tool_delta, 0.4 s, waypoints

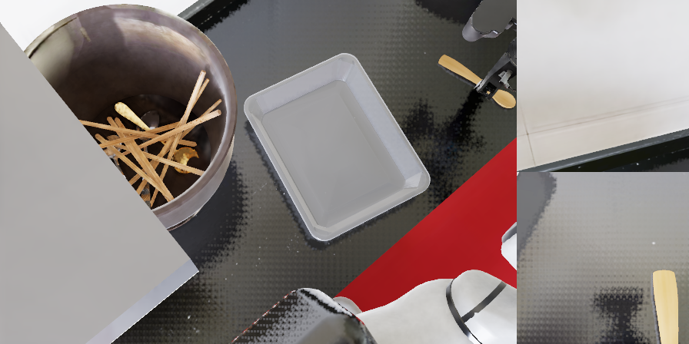R 383 928 438, -10 99 7, 61 0 79, 0. L -447 742 58, -34 57 75, 91 1 40, 66. Camera 944, 0 96 30, 100 0 0

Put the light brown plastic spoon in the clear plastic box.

R505515480499499499500
